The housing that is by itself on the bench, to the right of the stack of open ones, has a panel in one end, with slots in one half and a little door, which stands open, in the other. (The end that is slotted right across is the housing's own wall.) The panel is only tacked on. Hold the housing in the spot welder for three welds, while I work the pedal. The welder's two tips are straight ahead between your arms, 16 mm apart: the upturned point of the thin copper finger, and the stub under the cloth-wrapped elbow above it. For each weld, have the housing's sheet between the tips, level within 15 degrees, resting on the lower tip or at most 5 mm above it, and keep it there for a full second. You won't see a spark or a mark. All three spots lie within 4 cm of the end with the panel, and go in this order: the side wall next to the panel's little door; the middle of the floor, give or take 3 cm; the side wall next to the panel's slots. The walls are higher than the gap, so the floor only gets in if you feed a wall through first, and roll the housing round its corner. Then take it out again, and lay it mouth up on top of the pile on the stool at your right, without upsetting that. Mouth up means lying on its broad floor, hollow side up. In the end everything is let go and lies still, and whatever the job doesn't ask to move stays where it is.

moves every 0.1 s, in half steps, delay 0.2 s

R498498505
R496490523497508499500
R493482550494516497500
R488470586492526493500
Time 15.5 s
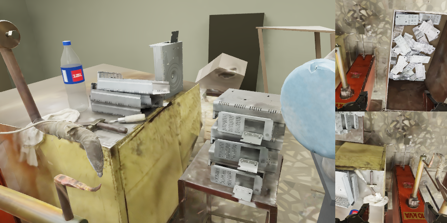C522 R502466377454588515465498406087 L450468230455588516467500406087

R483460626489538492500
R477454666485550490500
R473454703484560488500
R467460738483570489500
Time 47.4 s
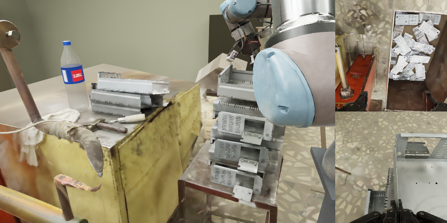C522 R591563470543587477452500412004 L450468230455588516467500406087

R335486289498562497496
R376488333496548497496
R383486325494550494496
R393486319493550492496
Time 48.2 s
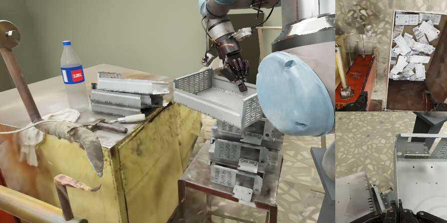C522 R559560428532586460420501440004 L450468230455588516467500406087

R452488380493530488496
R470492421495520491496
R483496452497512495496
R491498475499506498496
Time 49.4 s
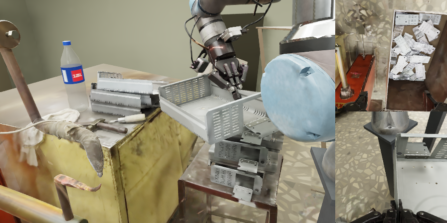C522 R548558404528582451409506458004 L450468230455588516467500406087

hold
R498500501499500498496
R489500497497502495496
R476500493497504490496
R461500487496508484496
R443498479495510478496
R426498470494512469496
R411496460495514462496
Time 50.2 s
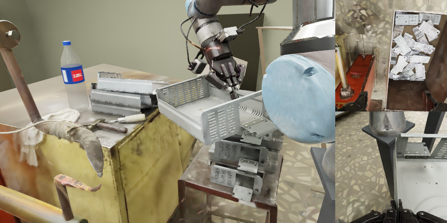C522 R546558404530581450409508459004 L450468230455588516467500406087

R399496451495514455496
R389496440498514446496
R382496428501514440496
R378496417505512435496
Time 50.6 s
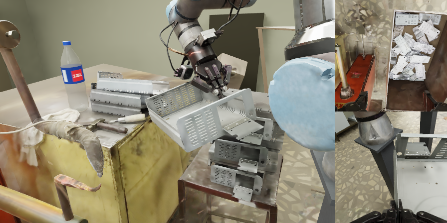C522 R537557400538575446409519463004 L450468230455588516467500406087

R377494406511510430496
R378494396516508425496
R381494388522506424496
R386494380526502424496
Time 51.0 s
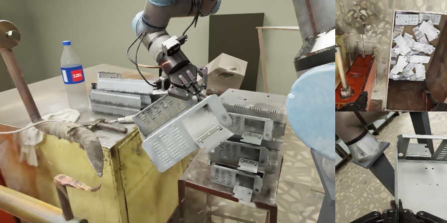C522 R521556390554562444416545469004 L450468230455588516467500406087

R392494375531498424496
R400494373534496426496
R410494374536492430496
R421494379539490435496
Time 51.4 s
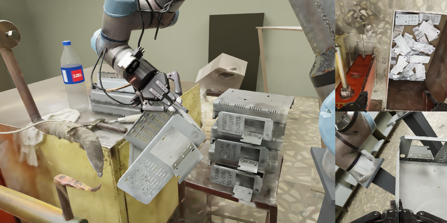C522 R507556376571548448435572476004 L450468230455588516467500406087

R432494385539488442496
R444496394537488447496
R454496409533488457496
R466498425527490467496
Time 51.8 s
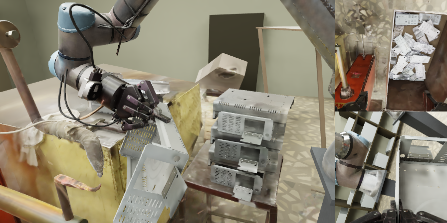C522 R497555361584533458458590487004 L450468230455588516467500406087

R474498446520492475496
R485500465512496484496
R491500480509498491496
R497500490504498495496
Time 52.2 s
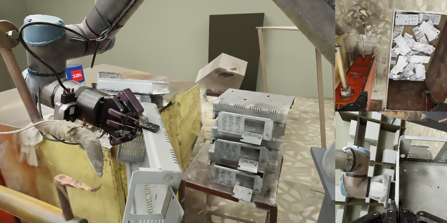C522 R492554352590524465473596497004 L450468230455588516467500406087

R498500497
hold
hold
hold
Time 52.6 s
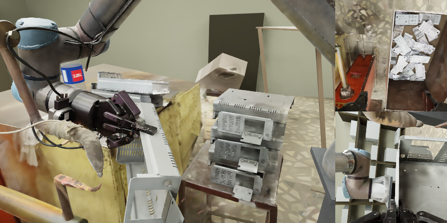C522 R492554350591523466476597499004 L450468230455588516467500406087

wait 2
R492506493497508495496
R484510488495516491496
R478514480494522485496
R472516479493526483496
R470518478492528482496
R470518478492530482496
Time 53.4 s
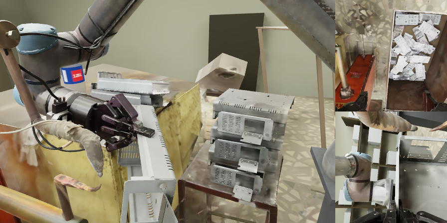C522 R490555349590519462479598499004 L450468230455588516467500406087

R474514482494524485496
R475512484494524485496
R476512486495522487496
R478510489493520488496
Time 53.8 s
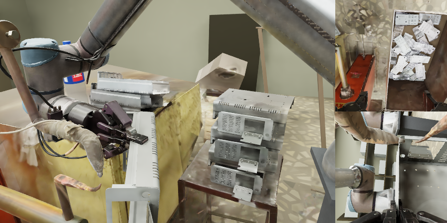C522 R487557346587511451486599498004 L450468230455588516467500406087

R476510490494520490496
R477508492495520491496
R478508494495520491496
R480506497496518493496
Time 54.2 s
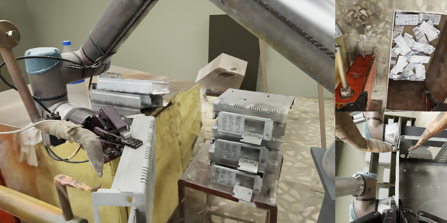C522 R484559344583505444491600496004 L450468230455588516467500406087

R481504499497516495496
R482504501497514495496
R485504502498512497496
R485504502498512497496
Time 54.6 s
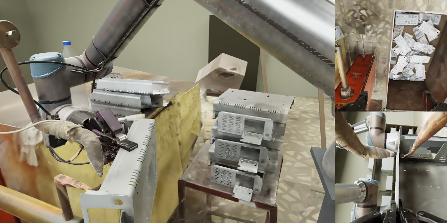C522 R482559344578502438494600495004 L450468230455588516467500406087

R488502502499510498496
R488502502499510498496
R489502501499508498496
R490502503499506498496
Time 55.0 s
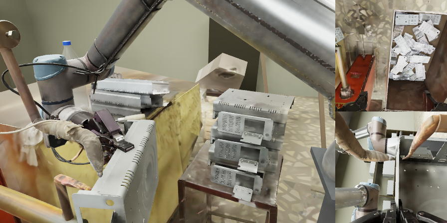C522 R480560344575500434495600495004 L450468230455588516467500406087

R492504502
R492504502
R492504502500504500496
R492504502
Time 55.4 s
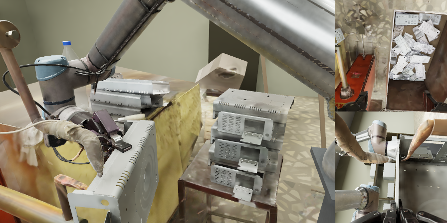C522 R479560344574500433495600494004 L450468230455588516467500406087

R493504504
R493504504
R493504504500504500496
R493504504
